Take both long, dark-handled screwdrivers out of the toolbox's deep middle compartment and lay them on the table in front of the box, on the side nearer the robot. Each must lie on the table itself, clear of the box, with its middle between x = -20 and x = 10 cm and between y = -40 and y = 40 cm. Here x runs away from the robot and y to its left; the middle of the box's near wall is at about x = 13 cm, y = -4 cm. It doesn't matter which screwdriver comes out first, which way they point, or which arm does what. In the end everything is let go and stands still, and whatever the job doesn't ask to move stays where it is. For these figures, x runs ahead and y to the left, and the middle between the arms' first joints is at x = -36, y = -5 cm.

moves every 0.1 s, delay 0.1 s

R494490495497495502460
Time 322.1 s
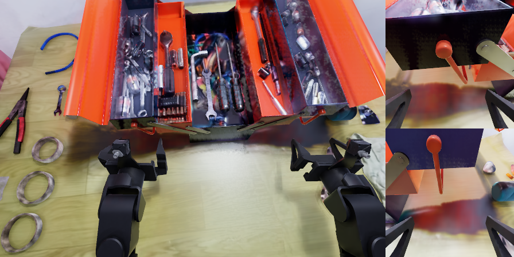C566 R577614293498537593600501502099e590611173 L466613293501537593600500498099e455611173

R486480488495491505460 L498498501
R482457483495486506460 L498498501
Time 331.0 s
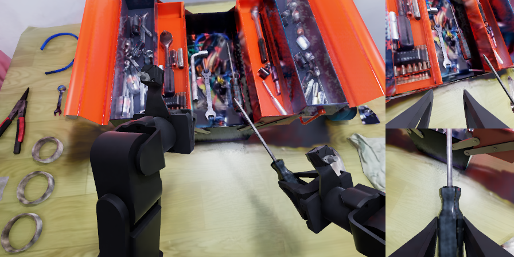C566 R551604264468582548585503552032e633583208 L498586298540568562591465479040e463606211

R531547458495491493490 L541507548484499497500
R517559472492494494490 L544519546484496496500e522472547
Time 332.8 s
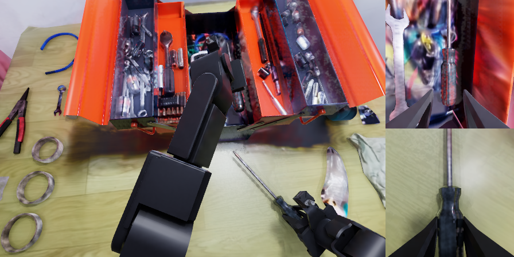C566 R562635250472589536578499562032e642578194 L527609331542582538588452505040e475585244

hold
hold
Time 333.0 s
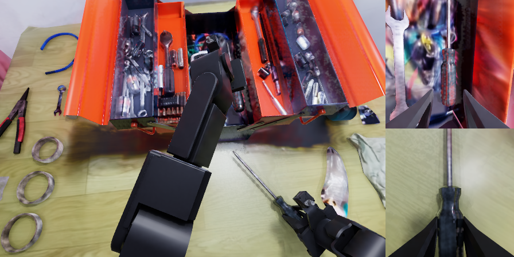C566 R562635250472589536578499562032e641578194 L527609331542582538588452505040e475585244

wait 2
R499500499500500500521 L506509503498500500500
R500500500500500500521 L511519506496501499500
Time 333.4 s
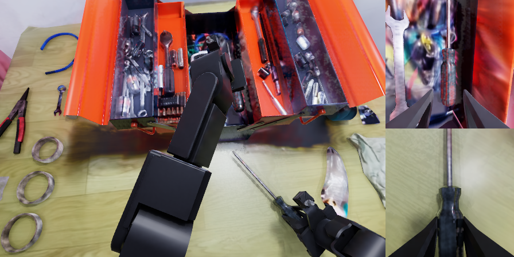C566 R562635250472589536578499562035e641579194 L527609332542582539588453505040e475585245

R503491496500500500515 L517525506495502498500
R507482492 L522526504495501497500
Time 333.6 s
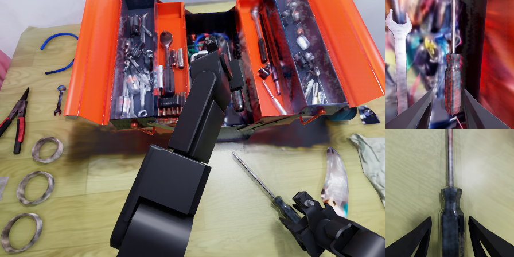C566 R562635249472589536578499562051e641579194 L527613334541583538589454505040e476583246

R513464486502499502500 L523519501496501497500e508488510
R522451483504499502500 L519514499497502498500e505489509
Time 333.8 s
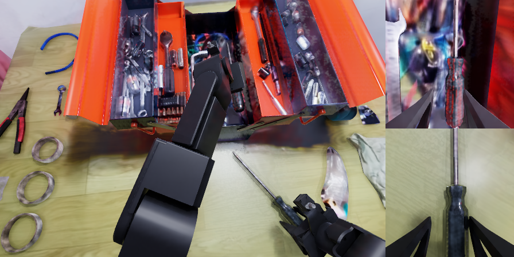C566 R562630246470589535578502562051e644575192 L531618336544582535587450507040e477581249

R526452486506500501500 L510511501
R519458488506499503500 L509512502
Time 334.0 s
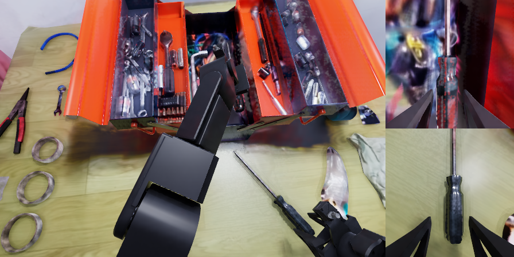C566 R566624244470588537578501562051e648570190 L532619336543583535588452505040e478579250

R511475492503499502500 L509512501
R508488498 L511513499497500498500
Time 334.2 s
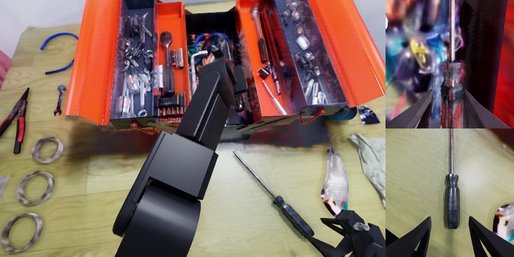C566 R569618241468586539578501562051e652564188 L532621338542583536588453505040e478578251

R502494501 L511510496497500498500
R501495501 L510506494497500498500e502497502
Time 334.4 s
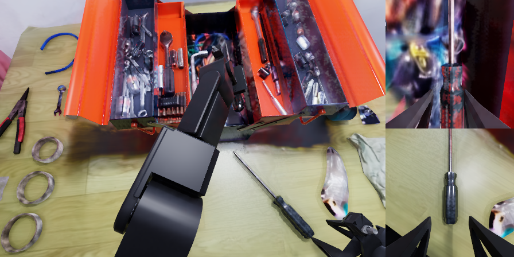C566 R570617241468586539578500562051e653562187 L532623338542583536588453505040e479577252

R501495501 L510504494e502498501
R501495501 L506504495
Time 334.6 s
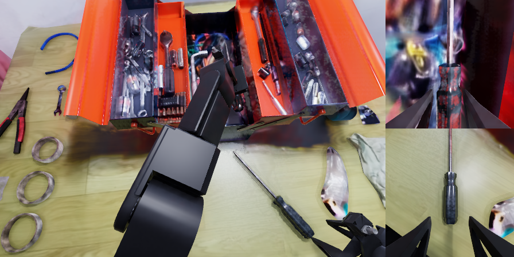C566 R570617241468586539578501563051e653562187 L534623338544583535587451507040e479576252

R502496501 L504504497
R503497501 L504503497
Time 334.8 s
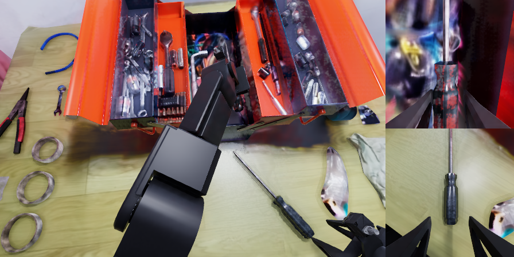C566 R569616241467586540578501563051e653562187 L534623338544583535587451506040e479576252

R503499501 L503504497
Re500501497 L502503498
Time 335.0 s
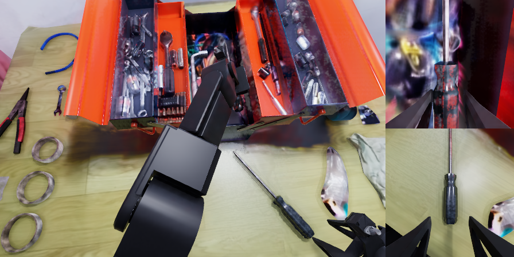C566 R570616241468586540578500563051e653562187 L534623338544583535587451506040e479576252

L502503498
L502501499
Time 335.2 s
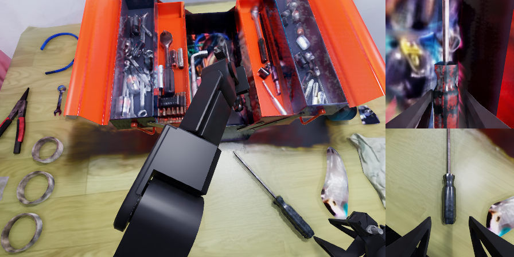C566 R570615241468586541578500562051e653562187 L534623338544583535587451506040e479576252

L502501499
L502501499
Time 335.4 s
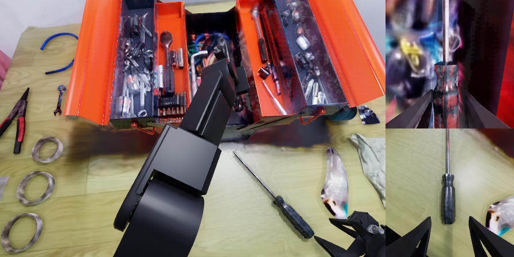C566 R570615241468586540578500562051e653562187 L534623338544583535587452506040e479575252

L502501499
L502501499
L501501499
L502501499
L502501499
L501501499
L501501499
L502501499500500500480
L502501499500500500480
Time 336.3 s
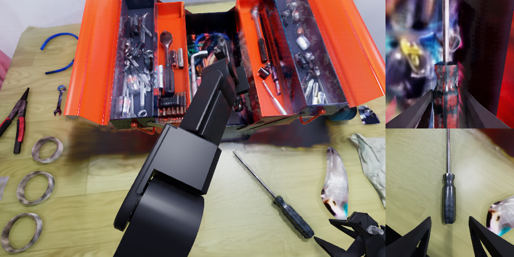C566 R570615241468586540578500562051e653562187 L534623338543583535587452506035e479575252

L502499499500501500490
L502499499500501500490
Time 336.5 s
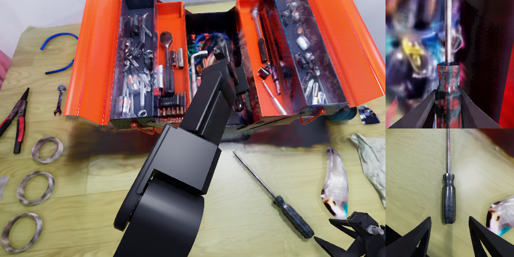C566 R570615241468586540578500562051e653562187 L534623338543583535587452507031e479576252

L502499499501501500490
L498492498
L495486496
L487475497503499500490
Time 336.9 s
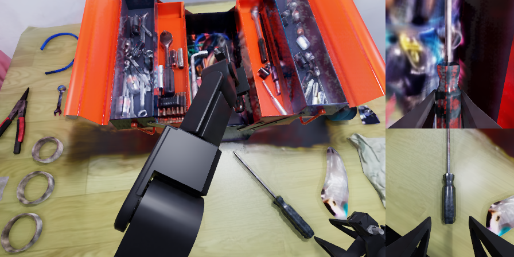C566 R570615241468586540578500562051e653562187 L535623336544584532587451507031e479577252

L478463500506498501490
L470452502508498501490
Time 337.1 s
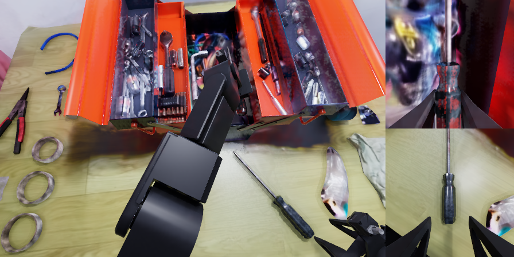C566 R570615241468586540578500562051e653562187 L534620333544584531587451508031e478579250

L467447501508498501490e465502499
L474453501508499500490e469497502
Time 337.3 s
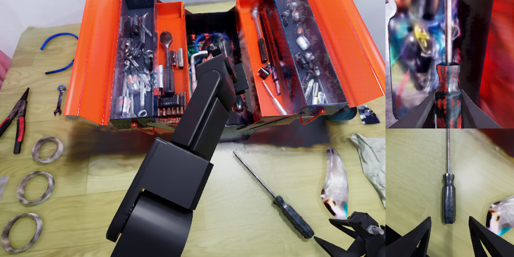C566 R570615241468586540578500562051e653562187 L529613332543584533587452509031e473581248

L479461501507501500490
L487476502505500501490
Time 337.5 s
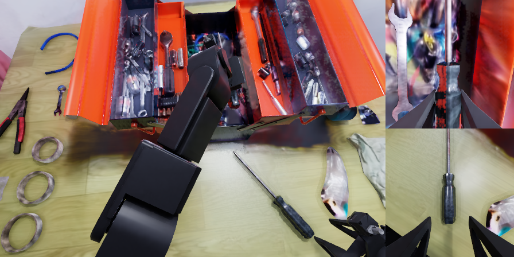C566 R570615241468586540578500562051e653562187 L525606331543583536587451508031e468581249

L492486504504500501490
L493492504
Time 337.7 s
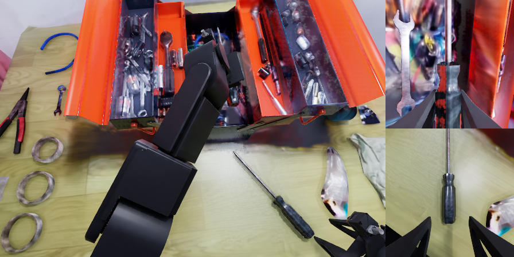C566 R570615241468586540578500562051e653562187 L525604331544582537587451507031e467581248

L492493504
L492494504
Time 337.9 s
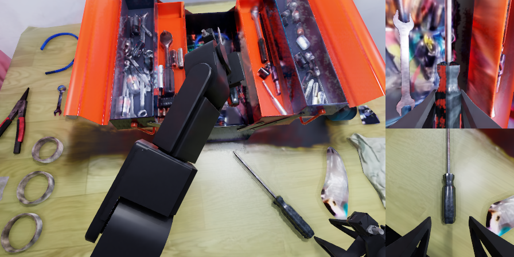C566 R570615241468586540578500562051e653562187 L525603331544582537587451507031e467581249

L492493504
L493495503
L495496503
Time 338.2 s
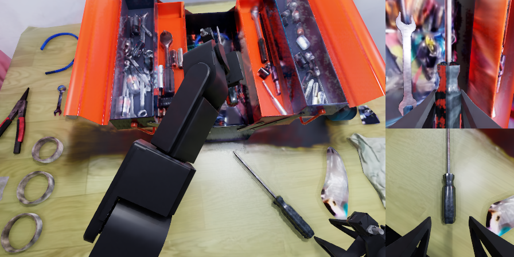C566 R570615241468586540578500562051e653562187 L524603331543582538587451507031e466581248

L498497502
L499497501
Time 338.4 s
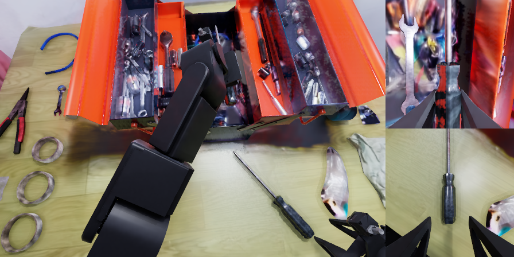C566 R570615241468586540578500562051e653562187 L523603331543582538587451507031e466581248

L499497501
L499498501
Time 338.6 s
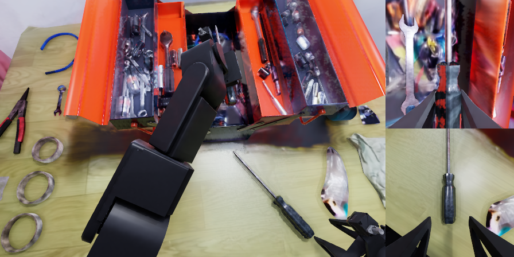C566 R570615241468586540578500562051e653562187 L523603331543582538587451506031e466581248

hold
hold
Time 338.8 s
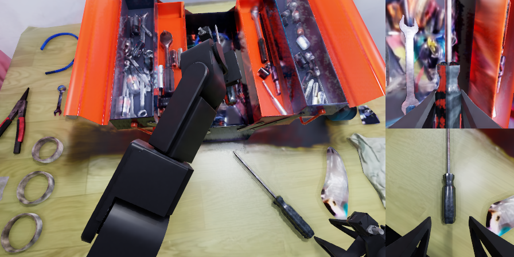C566 R570615241468586540578500562051e653562187 L523603331543582538587451506031e465581248

L497498487501501501490
L495498474502502501490
L493497453504504501490
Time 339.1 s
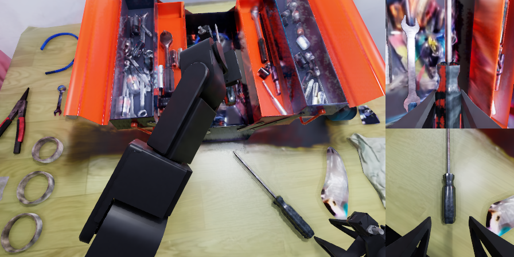C566 R570615241468586540578500562051e653562187 L521599328542581540588452504031e463583246

L492504436502505502490
L492500431504507501490e463523465
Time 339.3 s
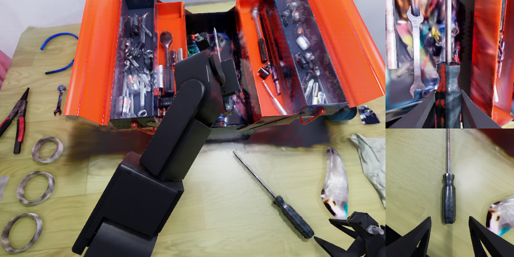C566 R570615241468586540578500562051e653562187 L519601319541582539589454503031e459586242

L491494433505508501490e459514469
L486494433505510501490
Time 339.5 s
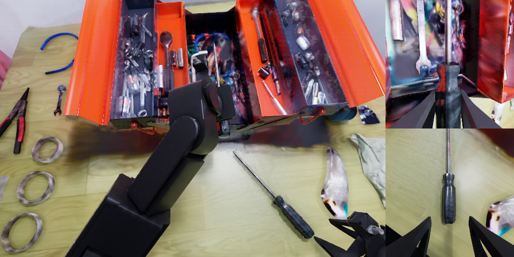C566 R570615241468586540578500562051e653562187 L516602303542583538590456497031e450591234

L484497434504511501490
L478504434501512502490e450501465
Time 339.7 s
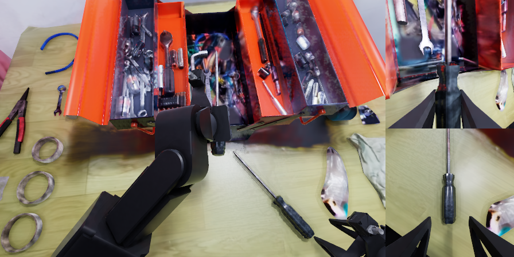C566 R570615241468586540578500562051e653562187 L514600294543582539590457491031e444592229

L474506436501513502490e444492466
L468505438501515503490
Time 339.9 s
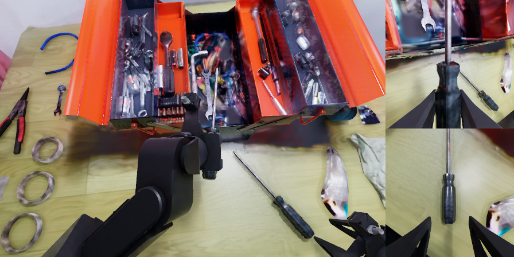C566 R570615241468586540578500562051e653562187 L507602278545583534589459481031e431592221

L467506439501515503490
L468511439499515502490
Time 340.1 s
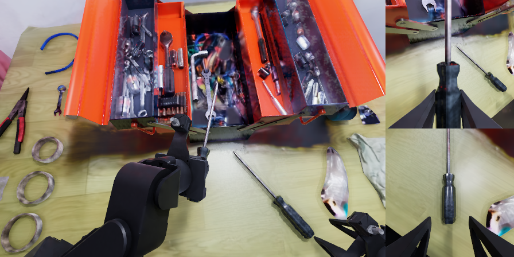C566 R570615241468586540578500562051e653562187 L502602270546583531588461472031e422589215

L466513441499514502490e445470452
L468528450498512504490e453468457
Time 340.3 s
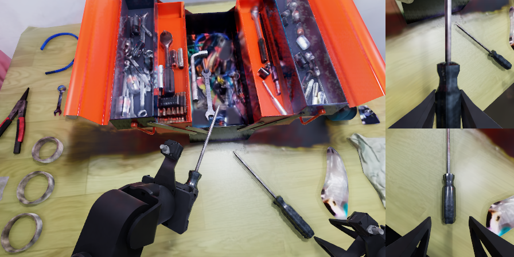C566 R570615241468586540578500562051e653562187 L497605258549583526584462462031e412586205

L470543455496512506490
L484556469492507504490
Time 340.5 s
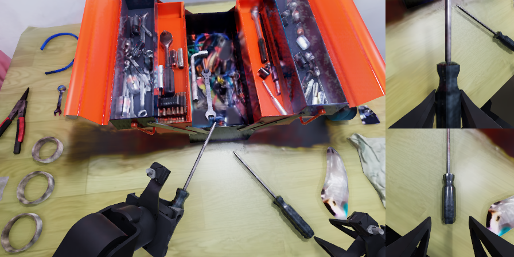C566 R570615241468586540578500562051e653562187 L489611248549584522580466451031e402578196

L489562481490503505490
L492550495492500504490
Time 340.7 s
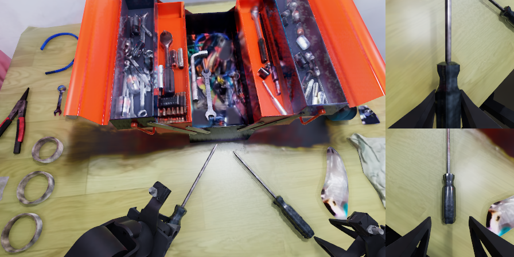C566 R570615241468586540578500562051e653562187 L488619243548586516579465450031e401577193

L495538498494499503490
L500527498496500502490
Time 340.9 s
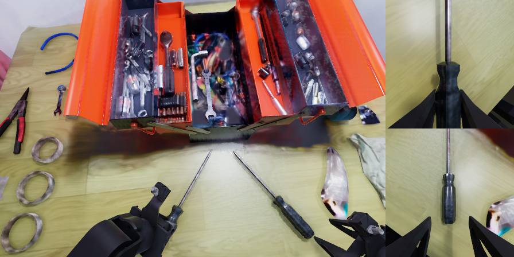C566 R570615241468586540578500562051e653562187 L485627243545588512580466451031e401578193

L505522497497500500490
L506513497
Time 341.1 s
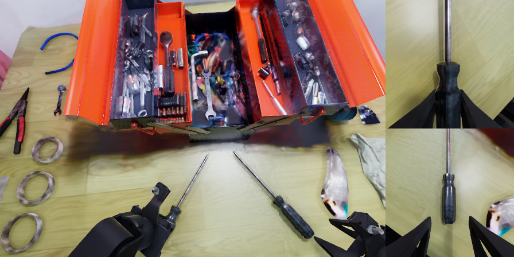C566 R570615241468586540578500562051e653562187 L485632243543589511580467451031e401578193

L505508497
L505505497
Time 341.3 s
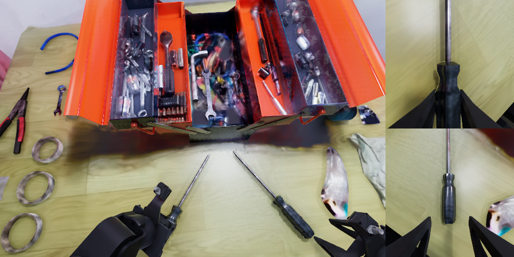C566 R570615241468586540578500562051e653562187 L485633243544589511580467451031e402579193

L505505497
L505505497
L505505497
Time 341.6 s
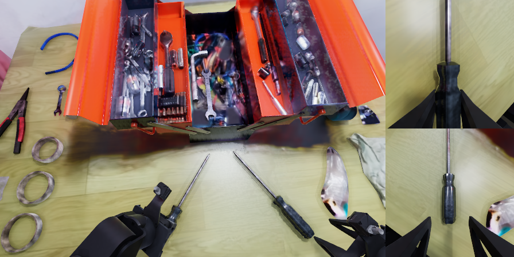C566 R570615241468586540578500562051e653562187 L485633244544589511580466451031e402579193

L504504497
L502502498
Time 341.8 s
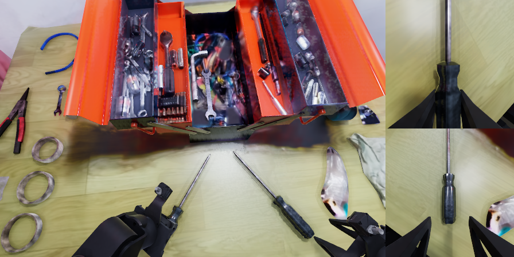C566 R570615241468586540578500562051e653562187 L486634243544589510580465451031e402580193

hold
hold
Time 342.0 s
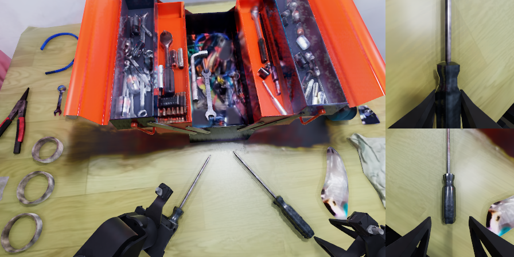C566 R570615241468586540578500562051e653562187 L486634243544589510580465452031e403580193

hold
L501500500500500500514
L500500500500500500513
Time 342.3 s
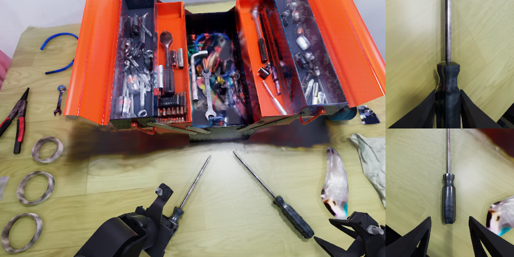C566 R570615241468586540578500562051e653562187 L486634243544589510580465452032e403580193

L500500500500500500510
hold
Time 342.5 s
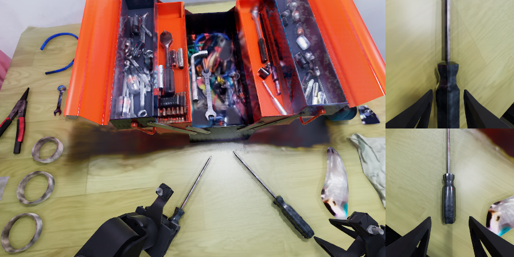C566 R570615241468586540578500562051e653562187 L486634243545589510580465452041e403580193

hold
hold
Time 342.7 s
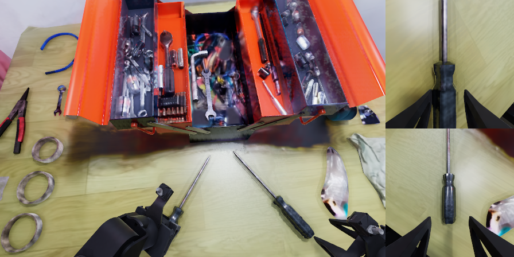C566 R570615241468586540578500562051e653562187 L486634243545589510580465452042e403580193

L496494499
L493487499
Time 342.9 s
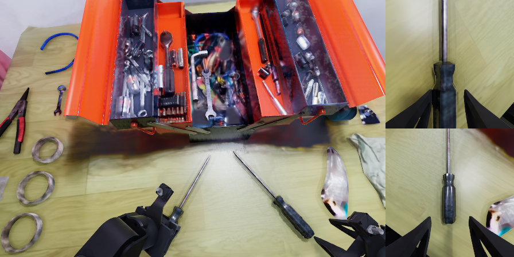C566 R570615241468586540578500562051e653562187 L486634243545589510580465452042e403580193

L488477497
L481470497
